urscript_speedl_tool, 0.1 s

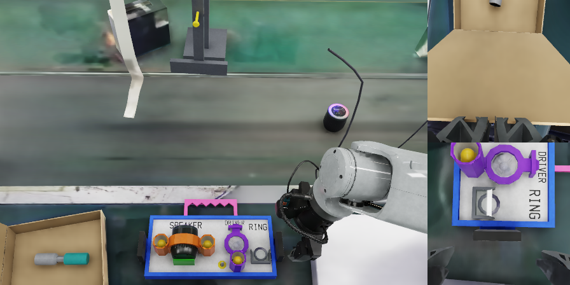R 174 758 305, -26 97 0, 0 0 100, 78. L -514 634 243, -1 100 0, 21 0 -98, 0. Camera 855, 1 81 58, 100 -1 0

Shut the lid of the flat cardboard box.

speedl(in_tool([0.000, 0.000, 0.000, 0.00, 0.00, 0.00]), a=5) # right
rq_move(0) # right
speedl(in_tool([0.243, 0.002, -0.053, 0.00, 0.00, 0.00]), a=5) # left
rq_move(255) # left
